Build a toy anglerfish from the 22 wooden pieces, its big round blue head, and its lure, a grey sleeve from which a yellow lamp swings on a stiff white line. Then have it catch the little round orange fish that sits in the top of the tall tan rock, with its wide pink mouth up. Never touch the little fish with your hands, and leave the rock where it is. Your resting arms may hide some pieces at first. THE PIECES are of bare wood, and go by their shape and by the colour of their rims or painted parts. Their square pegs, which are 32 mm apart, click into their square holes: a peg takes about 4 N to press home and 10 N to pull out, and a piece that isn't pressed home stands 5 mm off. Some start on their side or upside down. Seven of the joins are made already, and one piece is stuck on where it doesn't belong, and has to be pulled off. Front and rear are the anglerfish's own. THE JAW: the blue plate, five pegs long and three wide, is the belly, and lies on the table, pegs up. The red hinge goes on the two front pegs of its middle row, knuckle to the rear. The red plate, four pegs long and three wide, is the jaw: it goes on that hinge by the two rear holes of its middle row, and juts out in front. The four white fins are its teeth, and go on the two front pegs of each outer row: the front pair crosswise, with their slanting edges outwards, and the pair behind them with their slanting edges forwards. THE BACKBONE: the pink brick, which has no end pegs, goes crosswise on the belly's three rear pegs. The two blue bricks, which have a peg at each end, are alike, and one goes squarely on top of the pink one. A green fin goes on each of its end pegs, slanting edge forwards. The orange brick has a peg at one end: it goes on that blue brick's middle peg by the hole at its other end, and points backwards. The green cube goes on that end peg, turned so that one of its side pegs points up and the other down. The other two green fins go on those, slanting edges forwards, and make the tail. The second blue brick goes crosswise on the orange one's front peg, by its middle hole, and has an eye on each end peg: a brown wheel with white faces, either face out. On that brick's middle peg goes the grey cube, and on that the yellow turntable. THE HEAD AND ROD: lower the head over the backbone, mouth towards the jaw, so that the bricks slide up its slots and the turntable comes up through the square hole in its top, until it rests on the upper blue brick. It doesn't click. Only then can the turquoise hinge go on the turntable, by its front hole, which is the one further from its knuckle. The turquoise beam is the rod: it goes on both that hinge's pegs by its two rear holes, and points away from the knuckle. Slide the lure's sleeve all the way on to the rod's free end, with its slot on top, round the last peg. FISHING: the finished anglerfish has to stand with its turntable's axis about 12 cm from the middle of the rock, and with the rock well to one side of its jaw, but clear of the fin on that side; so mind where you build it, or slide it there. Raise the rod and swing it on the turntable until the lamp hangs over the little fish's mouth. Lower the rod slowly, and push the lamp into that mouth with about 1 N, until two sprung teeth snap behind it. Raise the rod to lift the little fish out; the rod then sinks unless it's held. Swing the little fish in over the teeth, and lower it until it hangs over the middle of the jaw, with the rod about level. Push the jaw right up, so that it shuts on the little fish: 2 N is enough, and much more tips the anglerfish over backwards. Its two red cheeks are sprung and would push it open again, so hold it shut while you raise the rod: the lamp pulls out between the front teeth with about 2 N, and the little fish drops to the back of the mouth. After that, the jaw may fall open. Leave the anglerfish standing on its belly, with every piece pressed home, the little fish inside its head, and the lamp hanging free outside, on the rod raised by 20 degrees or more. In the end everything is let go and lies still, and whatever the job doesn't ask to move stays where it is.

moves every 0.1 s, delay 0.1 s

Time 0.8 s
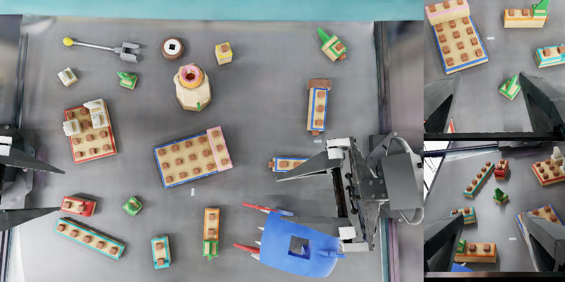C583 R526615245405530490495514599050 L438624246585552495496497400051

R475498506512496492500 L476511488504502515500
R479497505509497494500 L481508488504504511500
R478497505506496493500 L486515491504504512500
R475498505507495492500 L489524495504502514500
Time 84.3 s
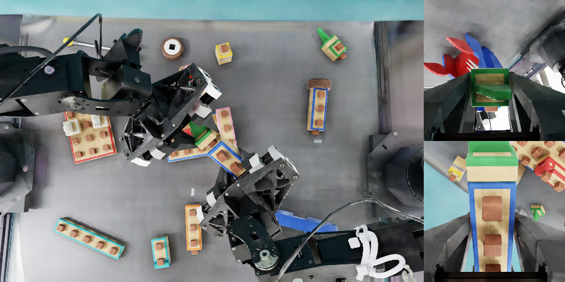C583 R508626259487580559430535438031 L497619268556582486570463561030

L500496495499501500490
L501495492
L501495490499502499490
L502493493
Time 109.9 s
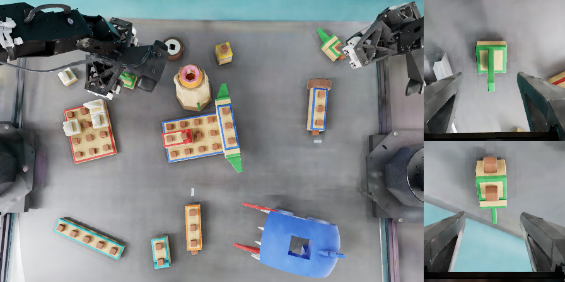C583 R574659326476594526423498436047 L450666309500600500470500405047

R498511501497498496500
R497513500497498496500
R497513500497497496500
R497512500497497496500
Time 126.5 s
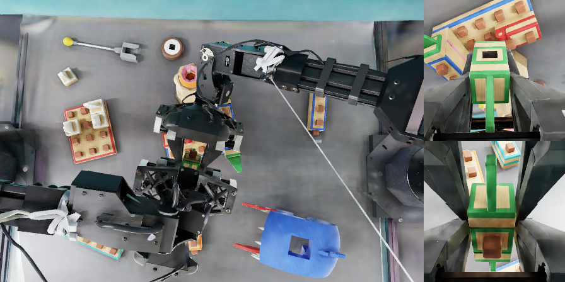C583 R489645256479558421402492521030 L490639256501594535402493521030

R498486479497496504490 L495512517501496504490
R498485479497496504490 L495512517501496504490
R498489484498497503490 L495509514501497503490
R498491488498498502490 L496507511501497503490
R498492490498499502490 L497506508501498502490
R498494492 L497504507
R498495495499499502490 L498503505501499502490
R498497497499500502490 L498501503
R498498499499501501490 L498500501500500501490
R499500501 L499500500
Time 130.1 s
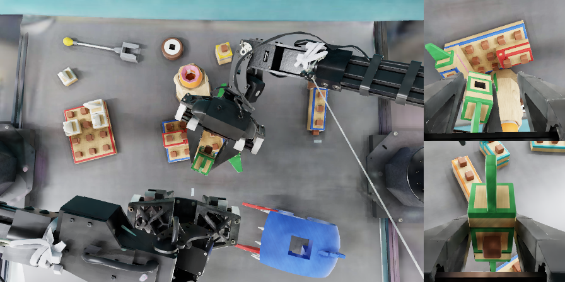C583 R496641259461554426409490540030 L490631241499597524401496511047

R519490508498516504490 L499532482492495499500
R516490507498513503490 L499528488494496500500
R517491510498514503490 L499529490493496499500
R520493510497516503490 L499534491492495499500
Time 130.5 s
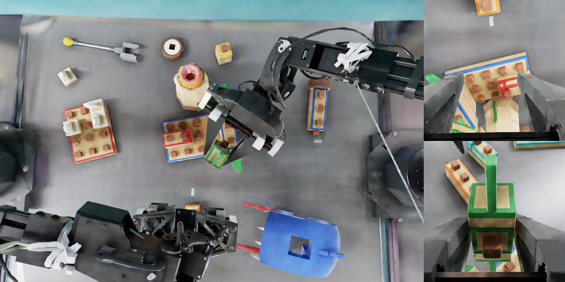C583 R502638261448551432417488555030 L489640235499599517400498507047

R516494509498513503490 L500529494493495499500
R518494510498514503490 L500530496493495500500
R519493509497515503490 L500531495492494499500
R516495508498513502490 L499526496494495499500
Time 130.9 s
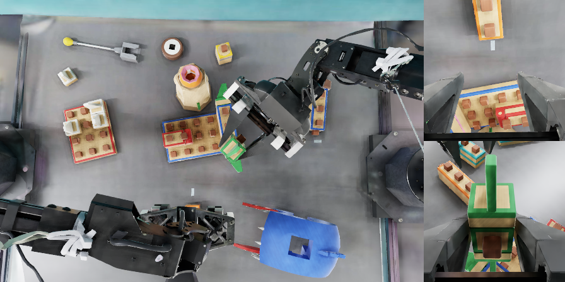C583 R508635264435548440428487568030 L489650233499600509400499501047

R515496509497513502490 L499523497495496500500
R515496508497512502490 L499520496495497500500
R515496509497512502490 L499520497495496500500
R511498508498509501490 L499514498496497500500
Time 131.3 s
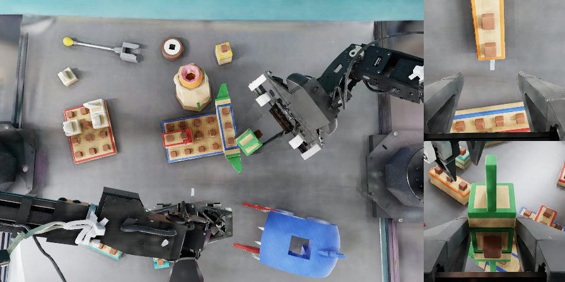C583 R514633267427545448438487577030 L489657233500600504400500497047

R509499505499508500490 L499510498498498500500
R507500504498507500490 L499508498
R507499505498507501490 L499508498
R506500506498506500490 L499508498498499500500
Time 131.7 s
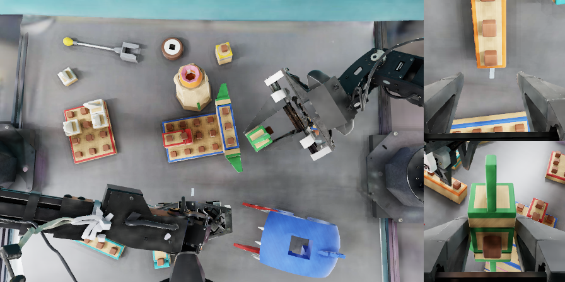C583 R518631268421542456447486583030 L490661233500600501400500495047

R506499506498506500490 L499507498
R507500505498506500490 L499508499
R505501504498505500490 L499506499
R502503503498503499490 L499503498
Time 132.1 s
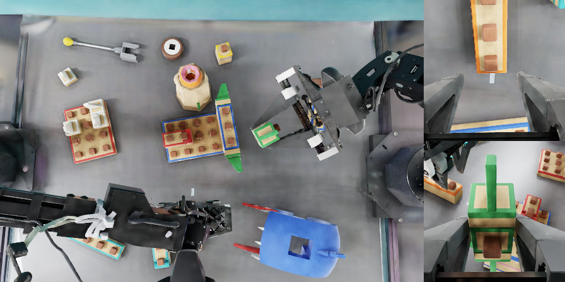C583 R520630270418541461452486586030 L490663232500600501400500494047

R500504502498502499490 L499502498
R499503502 L499501498
R499503502 L499501498
R499503502 L499501498
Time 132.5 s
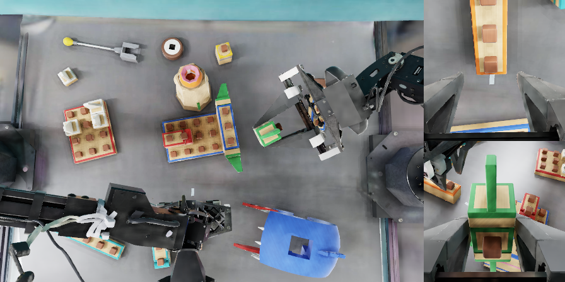C583 R521630270417541462453486587030 L490664232500600500400500494047

R499503502 L499501499
R499503501
R500502501
hold
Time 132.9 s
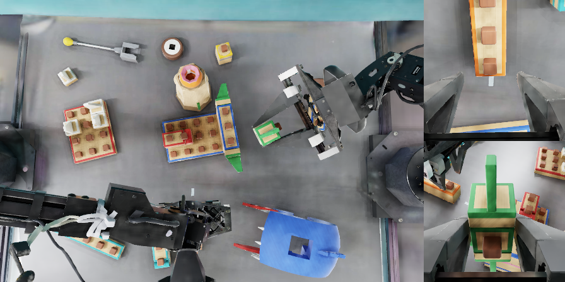C583 R521630270417541462454487588030 L489664232500600500400500494047

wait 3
L500502500500499500505
L499504499500499500505
L499506500
L500506499
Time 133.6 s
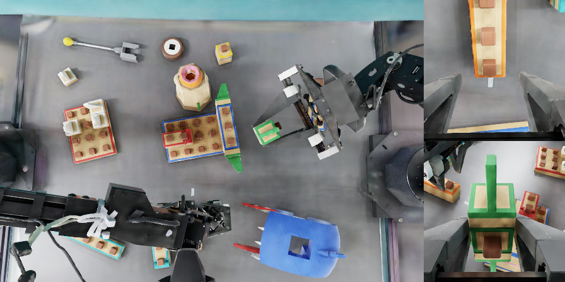C583 R521631271417541462454488588030 L489665232500600500400500493051

L500507499
L500506499
L500507499
L500507499
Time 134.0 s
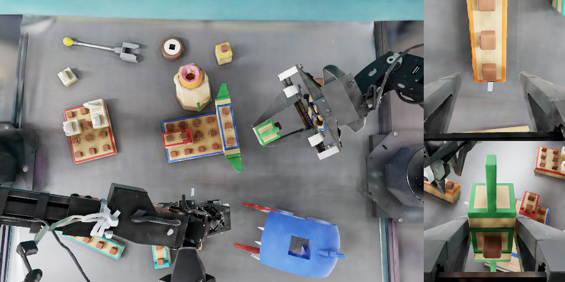C583 R521631271417541462454488588030 L489667232500600500400500493051

L501509499
L501511499
L500508499
L500508499
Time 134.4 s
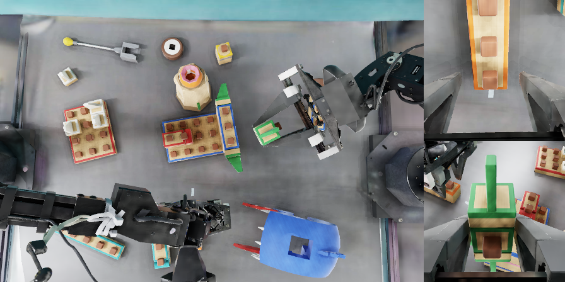C583 R521631271417541462454488588030 L489670232500600500400500493051

L501508499
L500508499
L500508500
L500508500
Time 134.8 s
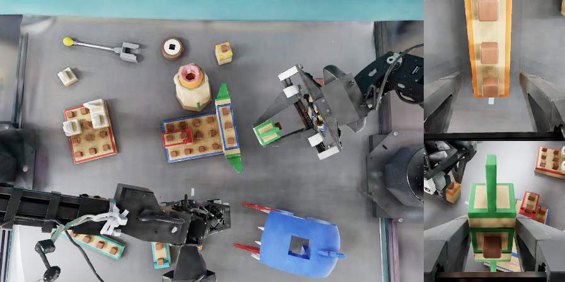C583 R521631271417541462454488588030 L490672232500600500400500493051

L500509500
L499506500
L500503500
hold
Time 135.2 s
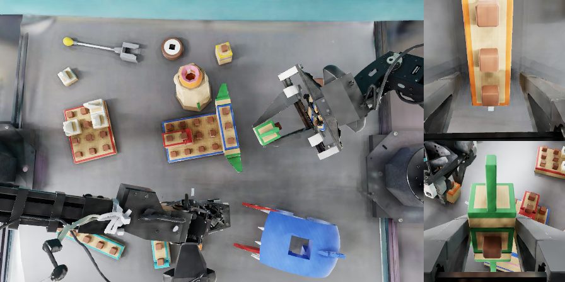C583 R521631271417541462454488588030 L490675232500600500400500493051

hold
hold
L500499500500500500460
L500499500500500500460
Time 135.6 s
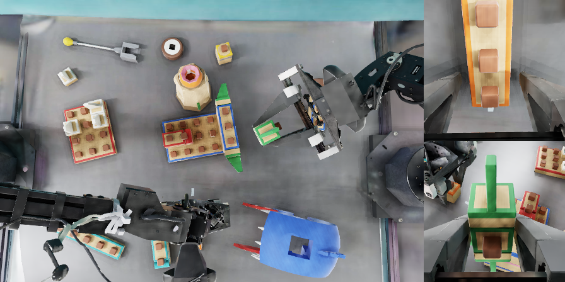C583 R521631271417541462454488588030 L489675232500600500400500493045

L500499500500500500462
L500499500500500500470
L500499500500500500470
L500499500500500500470
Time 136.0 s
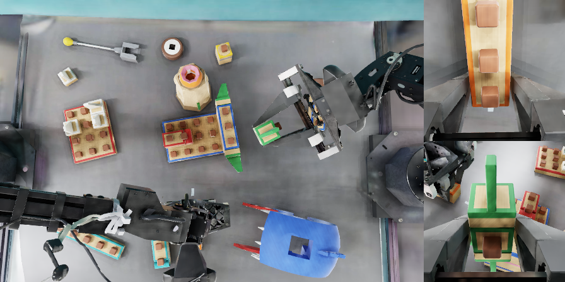C583 R521631271417541462454488588030 L489675232500600500400500493031

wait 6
R502502501500502500490 L501488500
R504504502499504501490 L501477500500499499490
R505505503499505501490 L502469502500491498490
R506505503499505501490 L505464504499483496490
R507505504500506502490 L507465508499480496490
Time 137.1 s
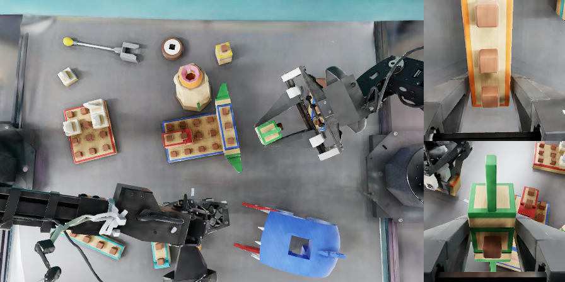C583 R522632271416540465457489590030 L488671232498600500401498486031

R509506504499507502490 L507466512499479496490
R509506505499508502490 L508468516499478496490
R509507505499508501490 L509468518499478496490
R509507504499508501490 L509471521500478496490
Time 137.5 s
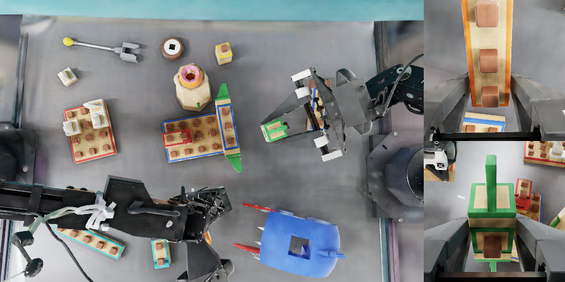C583 R525635272413539471464489593030 L489663235500600500407500463031

R509508505499508502490 L510473523500478496490
R509508505498507502490 L510477524500478496490
R509507505498507502490 L511478525500478495490
R509507504499507501490 L511480527500478495490
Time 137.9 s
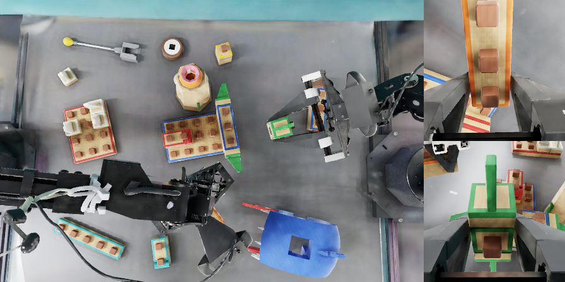C583 R528637274410537478473490596030 L491657243501600501421501439031

R509508504499508501490 L511481528500478495490
R508509504499508501490 L510483529500478496490
R507509504498508502490 L511483528500478496490
R505509504498507501490 L511484528500478496490
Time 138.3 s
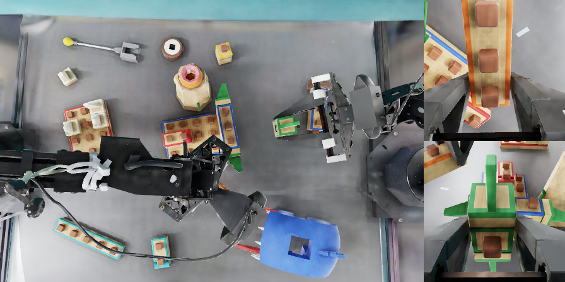C583 R531640275408536486481491598030 L493654252502600502441503419031

R502508504498507501490 L511486529500479496490
R497507503498507501490 L510488529500479496490
R493506499498506501490 L510489529500478497490
R493504496499503500490 L508493519500486498490
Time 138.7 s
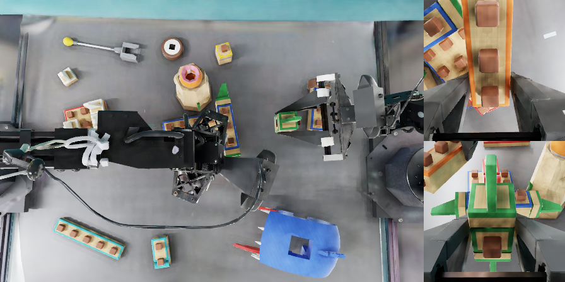C583 R531642278406533496493492599030 L496649262505600503469505405031

R493503495 L507494517500488498490
R494503496499500500490 L507494516501488498490
R493503497 L508493517501487498490
R495501497 L506495513501491499490
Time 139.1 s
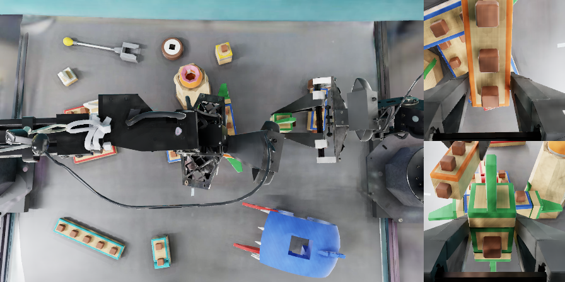C583 R530643277406533498496493600030 L498647268506600504485505401031

R495500497 L505495512500493499490
R494499498 L505495510500493499490
R494498498 L505494510501493498490
R494498497 L505495511501493498490
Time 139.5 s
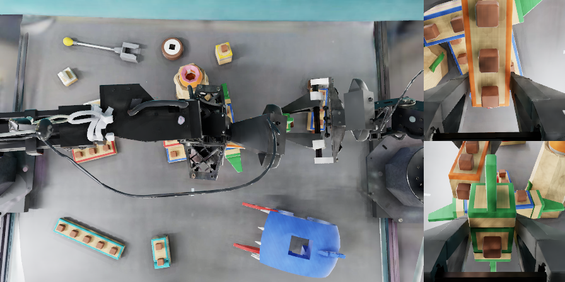C583 R529644277406534499496494600030 L499646270505600505494505400031

R494499497 L505495511501493499490
R494499497 L505495511500493499490
R495498497 L504495509500495498490
R496498498 L504496506501497498490
